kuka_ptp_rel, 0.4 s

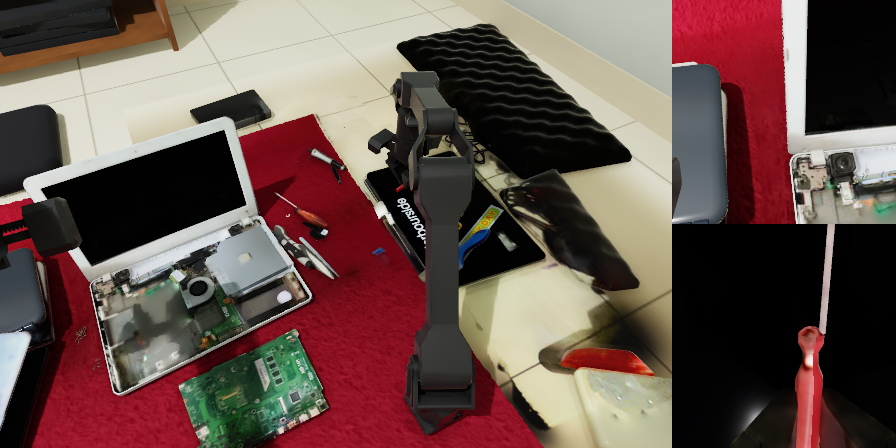R joints -26 139 120 -70 2 49, 424 -443 32, 0 -5 -100, -96 -26 1, 6. L joints -1 71 74 -44 0 1, 354 219 284, 76 -2 -65, -4 -100 -1, 86. Camera -127 -5 707, 58 -28 -77, -44 -90 0

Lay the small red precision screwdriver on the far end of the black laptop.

R: PTP_REL {A1 0.04, A2 0.12, A3 -0.61, A4 0.70, A5 0.11, A6 0.04}
R: GRIP(23.8)
L: GRIP(86.0)
